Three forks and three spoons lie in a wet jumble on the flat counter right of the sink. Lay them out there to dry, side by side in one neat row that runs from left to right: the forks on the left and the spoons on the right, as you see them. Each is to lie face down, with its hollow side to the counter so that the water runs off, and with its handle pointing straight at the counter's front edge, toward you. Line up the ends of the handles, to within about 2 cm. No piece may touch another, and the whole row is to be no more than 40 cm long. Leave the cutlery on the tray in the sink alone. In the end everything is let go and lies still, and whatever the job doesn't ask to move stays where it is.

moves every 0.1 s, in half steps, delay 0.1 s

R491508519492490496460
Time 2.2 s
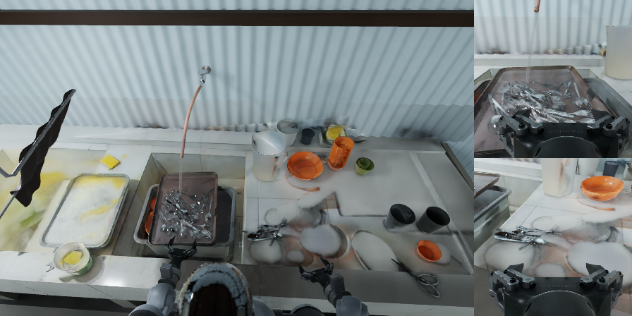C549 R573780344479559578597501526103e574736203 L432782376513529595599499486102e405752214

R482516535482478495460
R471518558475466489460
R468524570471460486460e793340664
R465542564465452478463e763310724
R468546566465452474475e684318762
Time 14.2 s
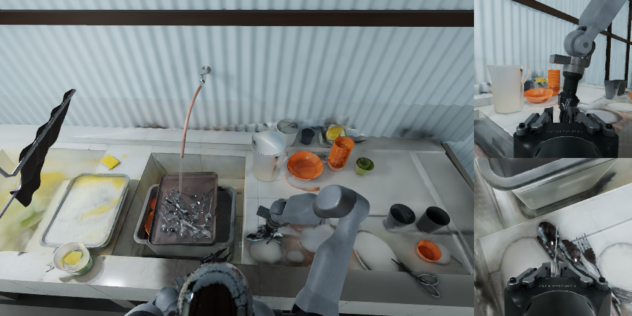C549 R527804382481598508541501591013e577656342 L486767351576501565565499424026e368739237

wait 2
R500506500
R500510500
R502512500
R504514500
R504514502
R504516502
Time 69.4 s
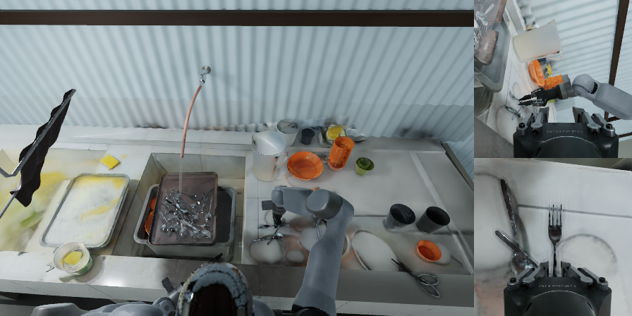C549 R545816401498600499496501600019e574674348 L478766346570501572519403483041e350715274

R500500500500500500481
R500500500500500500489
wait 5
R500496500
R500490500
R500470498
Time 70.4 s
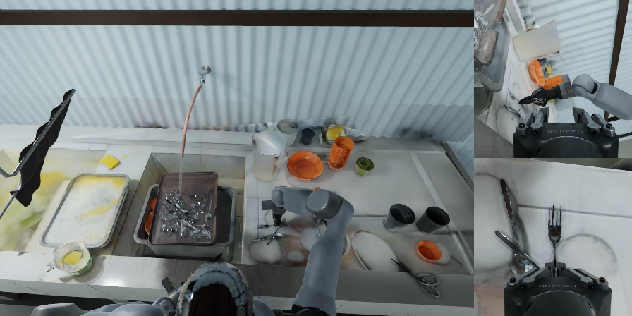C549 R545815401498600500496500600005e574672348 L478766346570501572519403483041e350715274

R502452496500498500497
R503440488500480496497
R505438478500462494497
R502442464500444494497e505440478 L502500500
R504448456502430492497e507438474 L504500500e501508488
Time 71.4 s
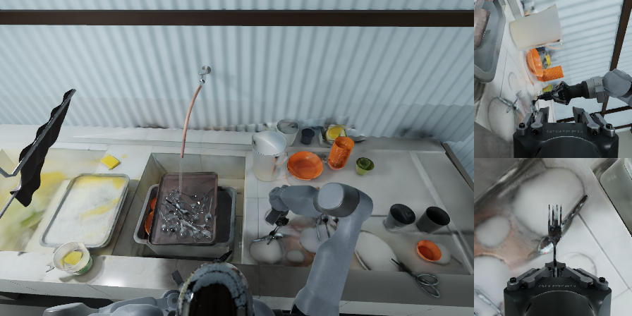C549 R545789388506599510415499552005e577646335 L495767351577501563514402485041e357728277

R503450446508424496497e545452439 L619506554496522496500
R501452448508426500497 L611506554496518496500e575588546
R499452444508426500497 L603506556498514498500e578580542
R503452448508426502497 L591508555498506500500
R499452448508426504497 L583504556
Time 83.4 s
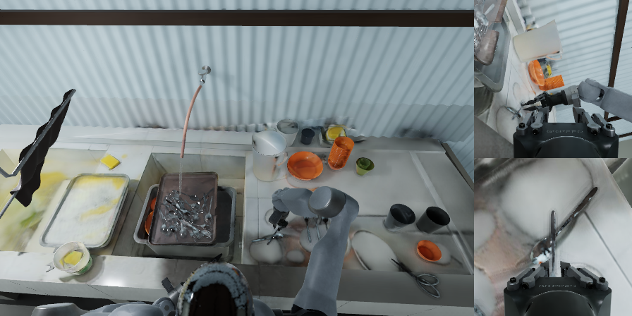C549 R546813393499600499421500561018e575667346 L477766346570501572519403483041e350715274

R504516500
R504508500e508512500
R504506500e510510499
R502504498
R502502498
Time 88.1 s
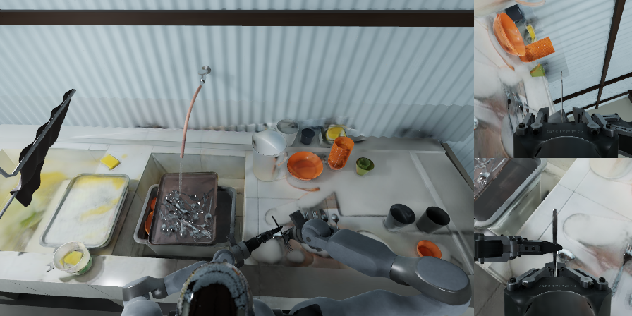C549 R546771370476589539586501550004e625665287 L546769377586501551519406470041e396760302

hold
hold
hold
hold
hold
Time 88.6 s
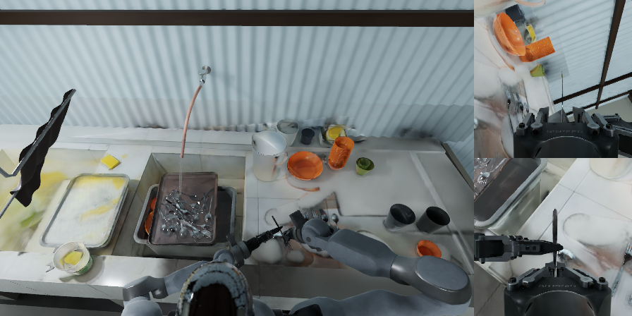C549 R546771370476589539586501550004e624665287 L546768378586501551519406470041e396760302

hold
L500500500500500500460
L500500500500500500460
L500500500500500500470
L500500500500500500490
hold
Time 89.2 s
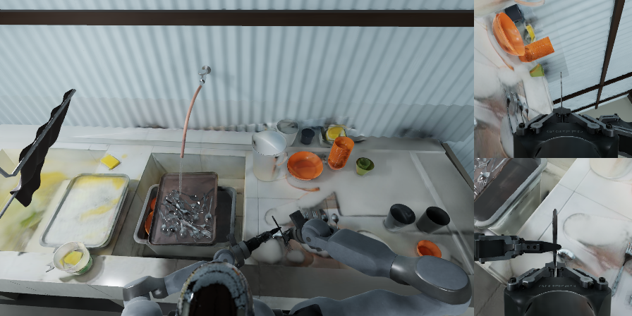C549 R546771370476589539586502550004e624664287 L546768377586501551519406470002e397760303

hold
R500498500500500500525
R502494498500500500525
R507476490500500500520e495472480 L498500500508500504499
R511460481500500500506e498470460 L500498500517502509499
R515450481 L498500500541502524499
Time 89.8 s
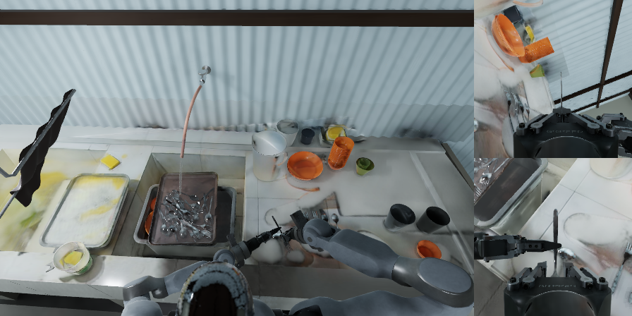C549 R547767368476589539586501550027e624662284 L546769377586501551522409465002e396759304

R511450481 L498498502562500537499
R505468490e492470472 L500500500572500544499
R502484498e482448495 L502496496579502546499
R506498498 L500496496579502546499e493480524
L500498496579502546499e495484518
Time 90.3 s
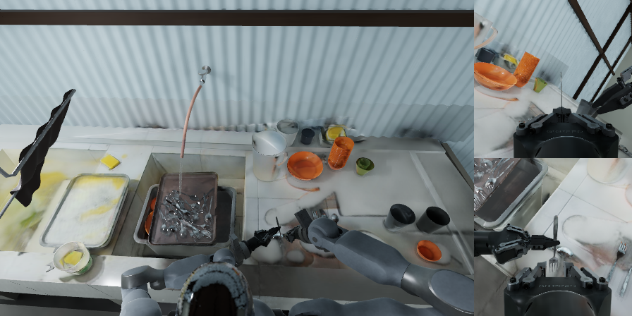C549 R549760366476589539586501550028e623655277 L546769378586501551548465420002e394753313

Re477452513 L500498496579502546499
Re467438518 L500498498579502546499
R506502500 L500500498579502548499
L502500496579502548499
Re463442518 L500498496579502546499e499480522
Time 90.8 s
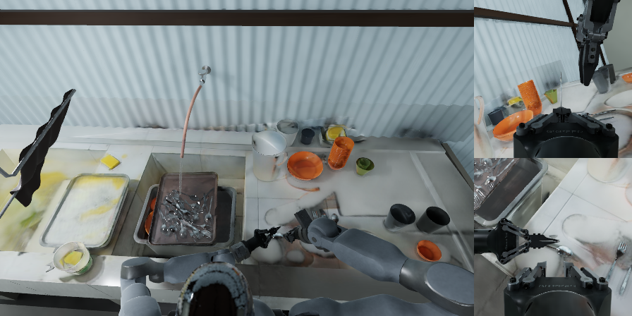C549 R548760366476589539586501551028e619648279 L546768378586500551544549425002e393746320

Re453426523 L500500496579502546499e501482520
R508504502 L500502498577500548499
R500504506 L502498498579500548499
R495514510e466462534 L506494494568502538499
R493522512e462462546 L504500494556504533499
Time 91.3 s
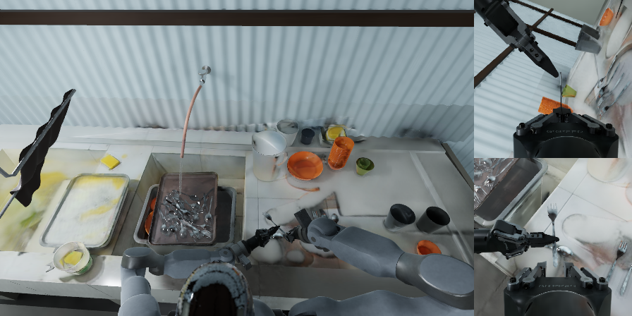C549 R548761367475588540586502550028e615642283 L546768378586500551512597480002e394740327

R495530510 L502502496529502518499
R491530515 L502502500506500506499e500506494
R491526515 L504502496e499514488
R491522513 L500502496
R494512508
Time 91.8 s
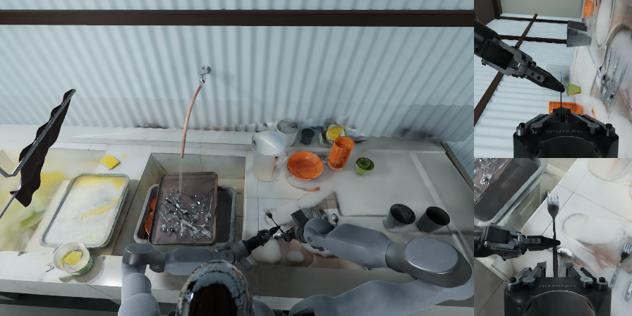C549 R547768369476589539587502550028e612641291 L546768378586501551503600493002e395738329

R496504504
R496500504
R496500504
R496498504
R496498504
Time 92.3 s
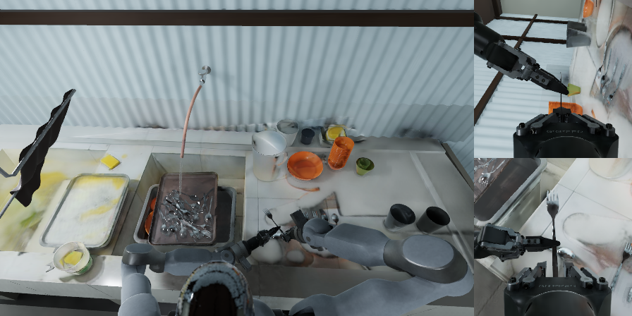C549 R547769370476589539586501550028e612642293 L546768378586501550503600492002e395738329

hold
hold
hold
hold
hold
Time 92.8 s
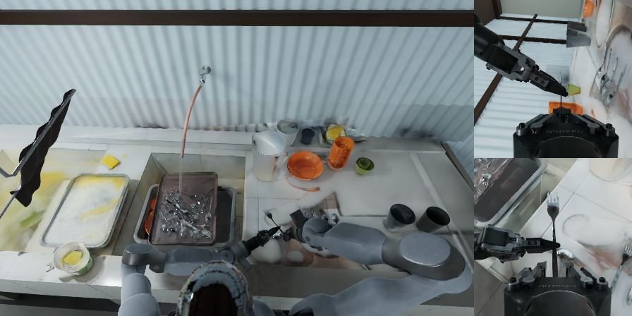C549 R546769370476589539586501550028e610640294 L546768378586501550503600492002e394738329

hold
R500500500500500500473
R500500500500500500473
R500500500500500500483
R500500500500500500493
R500500500500500500493
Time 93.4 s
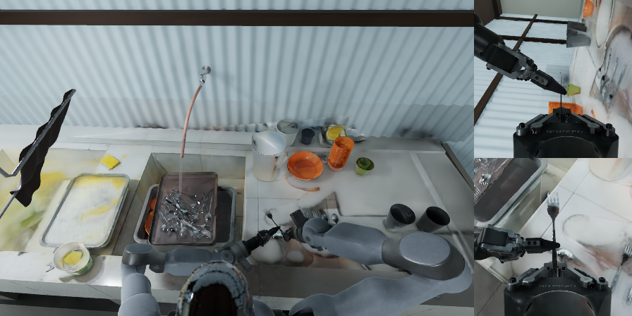C549 R546769370476589539586501550008e610640294 L546768378586501550503600492002e393737328

R500500500500500500493
L492500496500500500540
L483500491500500500540
L459500474500500500532
R502500500 L440500461500500500513
R514506507500504500493 L419500452498496498500
R527510517 L411494449496494496500e422494432
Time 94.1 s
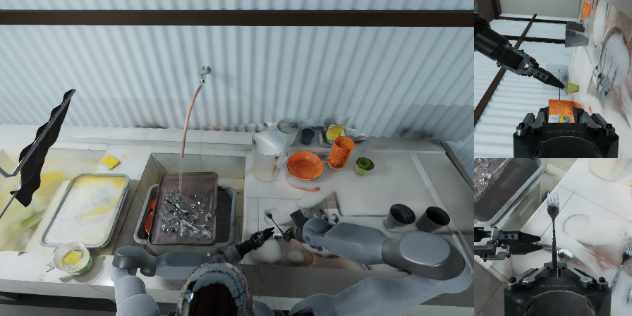C549 R547769370476589539587501550008e611641295 L533768372586501552503600492041e383735322

R550536527500516500493 L405494445492490494500e419494418
R566558534500528500493 L401492449492488494500
R576584534498540500493 L401488449492488492500
R580596536498546500493 L399492451492486492500
R578604534498546500493e521582547 L401494449492486492500e437464413
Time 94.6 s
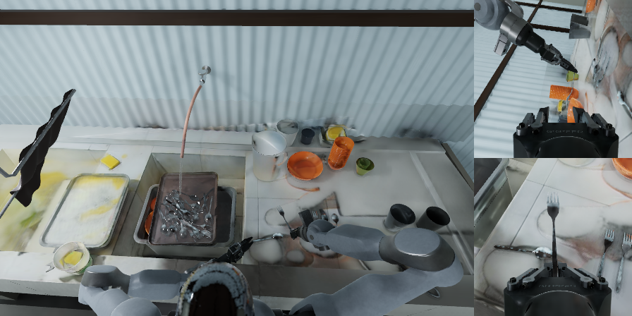C549 R563784379487589544597502525008e613650302 L507767360580501561509599487041e365729303

R578604536500546500493e517586547 L401494449492486494500e441458411
R564594529500538500493 L399492451492486492500
R551586523498530498493 L401490453492488492500
R529570514500516498493 L418498458492490494500
R514558507500506498493e496544528 L432498466494490494500
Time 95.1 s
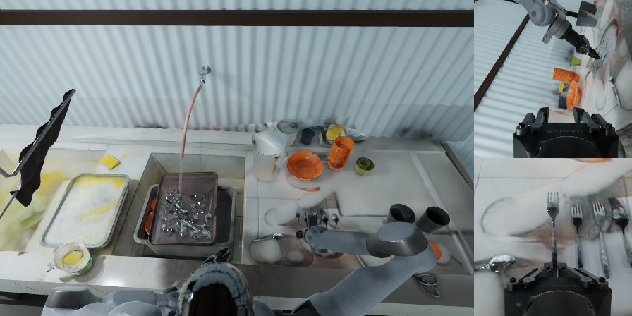C549 R577807386501589546600501495008e614666313 L482766348572501569516597482041e352717286

R504546500e499536518 L465498482496494496500
R502536504 L490500495
R500522504
R498514502
R498504504
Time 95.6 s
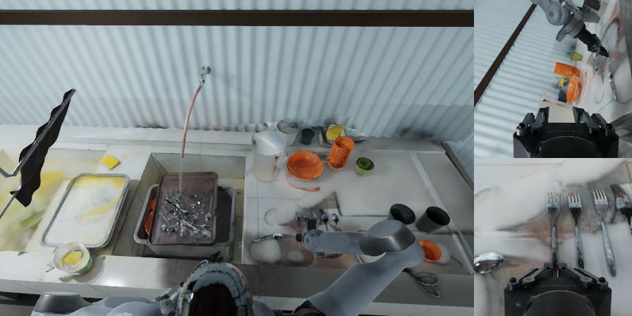C549 R578815385502589545600501494008e613672317 L478766346570501571519596480041e350713283

hold
hold
hold
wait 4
R500500500500500500515
R500498500500500500515
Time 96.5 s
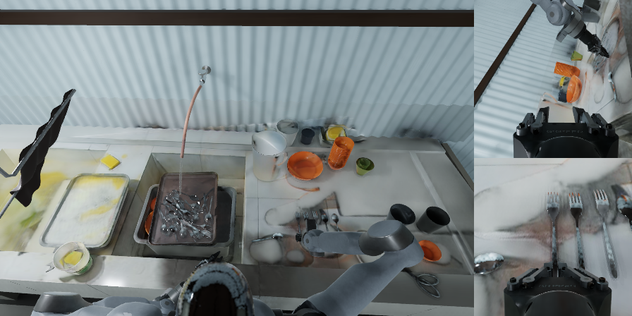C549 R578815386502589546600501494009e613672317 L478766346570501571519596480041e350713283

R500480500500500500513
R500464500
R490448499498490500500
R478442495496480500500
R454450496492458500500
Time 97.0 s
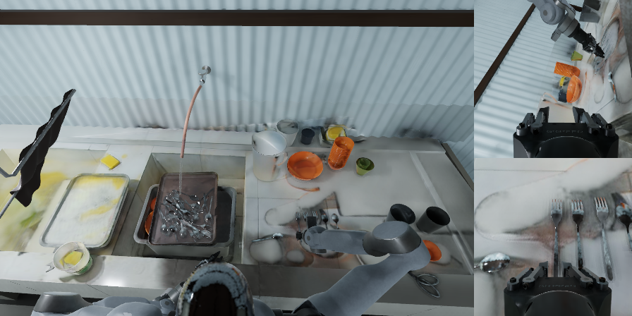C549 R575806386498590544600501502022e613667315 L478766346570501571519596480041e350713283

R436464493486442499500
R430474496484434495500e468466530
R428476502486430493500e456470542
R424480502485428491500
R424484500487426489500
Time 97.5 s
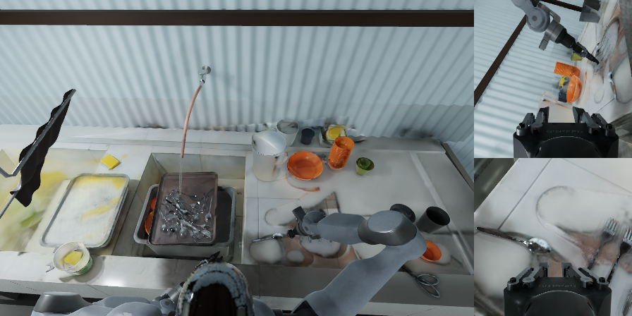C549 R556800383481595523580502560022e603658322 L478766346570501571519596480041e350713283

R422494500489426487500
R424506498489428485500
R422514498493428482500
R420518498495428482500
R418520494497426482500
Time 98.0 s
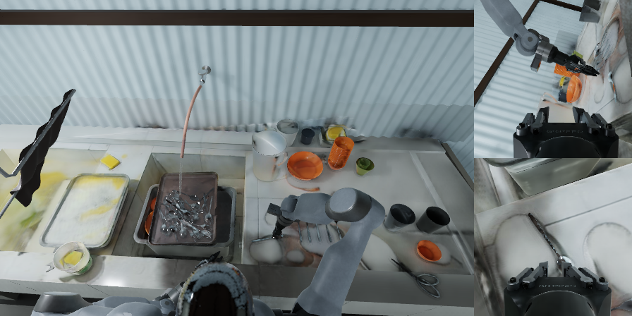C549 R536801382486599503526501597022e580654338 L478766346570501571519596480041e350713283

R420522496499428482500
R432518496499440484500
R442514497501450488500e455524522
R470508500502474494500e497522510
R484504497
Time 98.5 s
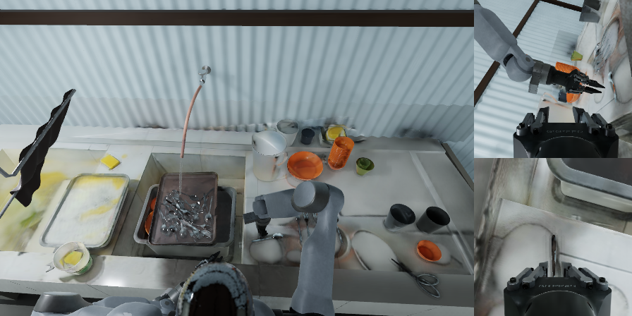C549 R521805381499600499477500597022e560656347 L478766346570501571519596480041e350713283

hold
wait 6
R502516498
R502532498500502500500
R502540498e521544511
R502540500e525548511
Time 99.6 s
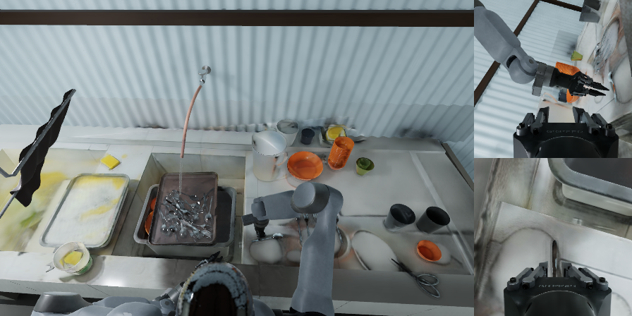C549 R522810381499600499478500598022e561661349 L478766346570501571519596480041e350713283

R496536498
R498532500
R500522502
R498516502e510522503
R498508502e512516501
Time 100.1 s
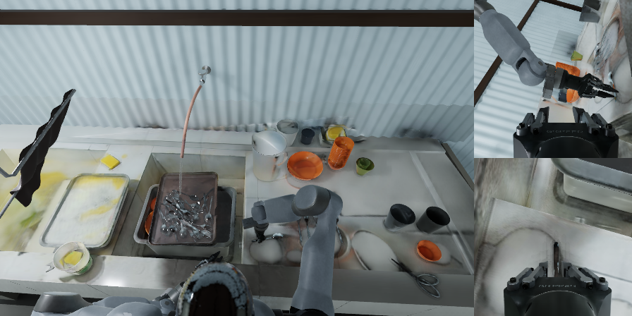C549 R521816380499600499479501598022e564668350 L478766346570501571519596480041e350713283

hold
hold
hold
hold
R500500500500500500478
R500500500500500500478
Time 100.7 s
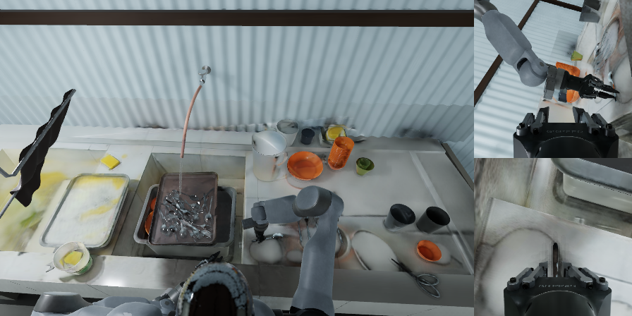C549 R521817380498600499479501598014e565669350 L478766346570501571519596480041e350713283

R500500502500500500487
R500500502500502500493
R500500500500502500493
R500500500500500500493
hold
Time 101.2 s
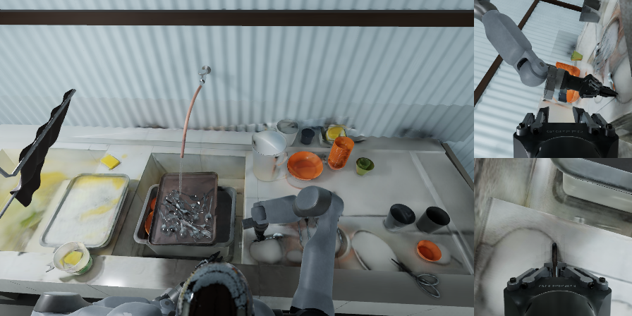C549 R521817381498600499479501598008e566668350 L478766346570501571519596480041e350713283

hold
R500494500
R500488500
R504468500
R508450500
R536444502502490498493
R562446501502480496493
R600454501502472492493e554456463
